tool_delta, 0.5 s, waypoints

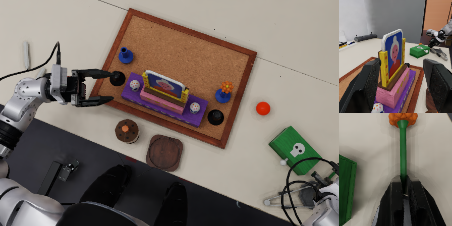R 414 834 7, 43 79 43, 70 1 -71, 7. L -132 649 208, 100 -7 5, 5 -1 -100, 48. Camera 849, 0 97 22, 100 0 0

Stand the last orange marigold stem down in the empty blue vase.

R534393392525547468498 L545517540500569502478
